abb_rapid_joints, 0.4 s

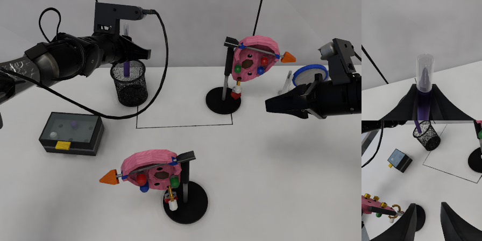R joints -6 96 -57 69 59 -72, 364 -167 211, 35 76 -54, 55 -64 -54, 28. L joints -16 124 -95 12 8 -12, 593 131 167, 81 -22 -55, -27 -96 -2, 14. Camera 2 0 623, 62 0 -78, -1 -100 -1
T_ROB_R: MoveAbsJ [-5.7,95.6,-57.1,68.6,59.2,-71.9], vmax, fine, tool0;
T_ROB_R: g_MoveTo 28.0;
T_ROB_L: MoveAbsJ [-15.5,124.0,-94.6,12.3,7.8,-11.6], vmax, fine, tool0;
T_ROB_L: g_MoveTo 14.4;

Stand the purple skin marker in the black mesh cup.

T_ROB_R: MoveAbsJ [-5.7,95.6,-57.1,68.6,59.2,-71.6], vmax, fine, tool0;
T_ROB_L: MoveAbsJ [-15.2,128.1,-94.2,10.6,4.5,-9.8], vmax, fine, tool0;
T_ROB_L: g_MoveTo 0.0;
